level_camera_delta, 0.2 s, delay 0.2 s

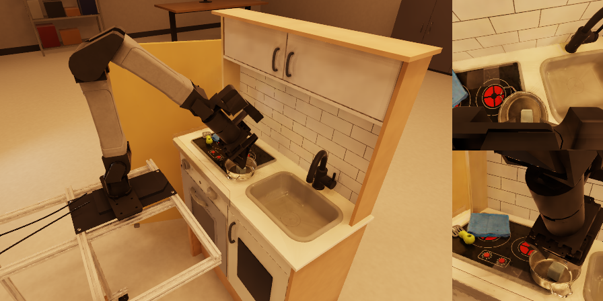R 35 510 702, 58 78 23, 37 0 -93, 45. Camera 560, 0 55 83, 100 1 0

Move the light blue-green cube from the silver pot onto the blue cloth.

R497504499500499501501
